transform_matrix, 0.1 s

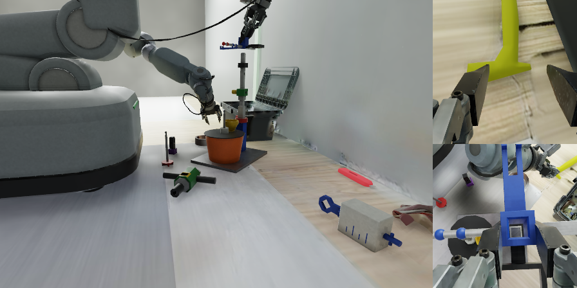R 428 77 431, -35 36 -86, 72 69 0, 28. L 378 353 75, 32 60 -73, 94 -26 20, 51. Camera 107 -903 331, 21 94 -27, 98 -22 0
right matrix: -0.599 0.722 -0.346 0.428 0.623 0.692 0.364 0.077 0.502 0.002 -0.865 0.431; gripper: 0.028
left matrix: 0.074 0.944 0.321 0.378 0.757 -0.262 0.598 0.353 0.649 0.199 -0.734 0.075; gripper: 0.051

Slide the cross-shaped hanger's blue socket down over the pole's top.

right matrix: -0.598 0.722 -0.347 0.428 0.623 0.691 0.365 0.077 0.504 0.002 -0.864 0.430; gripper: 0.000
left matrix: 0.071 0.956 0.286 0.385 0.725 -0.246 0.643 0.359 0.685 0.161 -0.710 0.061; gripper: 0.052
